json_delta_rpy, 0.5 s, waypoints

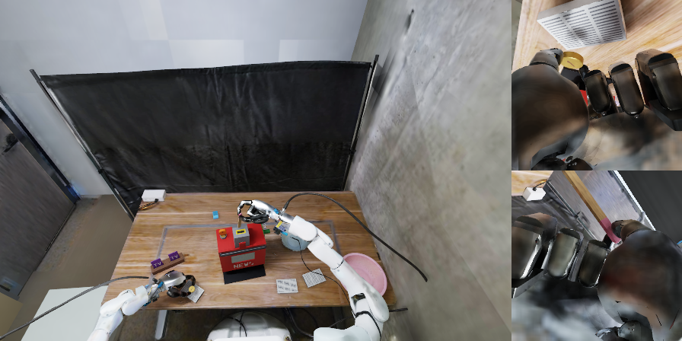R 505 25 488, -20 97 -13, -98 -21 -2, 0, tips 10 -153 234, 8 -161 235, 13 -140 144, 30 -147 140, 45 -146 122. L 378 277 64, -11 -52 -85, 97 -24 2, 27, tips -39 140 238, -40 177 238, -17 145 148, 0 151 137, 18 158 128. Camera -85 -9 1340, 71 -4 -71, -5 -100 1

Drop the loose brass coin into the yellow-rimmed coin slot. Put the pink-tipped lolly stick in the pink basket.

{"right": {"position": {"x": -53.3, "y": -153.4, "z": -49.6}, "rotation": {"roll": -22.7, "pitch": 10.9, "yaw": -20.7}, "thumb": {"thumb_x": -0.3, "thumb_y": 0.8, "thumb_z": 0.6}, "index": {"index_x": 0.1, "index_y": 0.5, "index_z": -0.4}}, "left": {"position": {"x": 56.1, "y": -40.7, "z": 109.2}, "rotation": {"roll": 16.5, "pitch": -3.4, "yaw": -15.7}, "grip": 0.00, "index": {"index_x": 0.1, "index_y": -0.2, "index_z": -0.1}}}
